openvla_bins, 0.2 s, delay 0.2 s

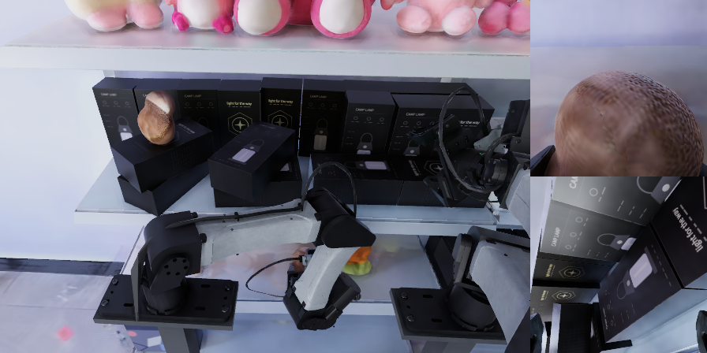R 289 -35 634, -32 -20 93, 45 82 34, 97. L 104 244 935, -13 -37 92, 99 -6 12, 68. Camera 499, 0 -80 -59

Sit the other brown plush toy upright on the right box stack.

128 128 128 128 128 128 255 128 128 129 128 128 128 104
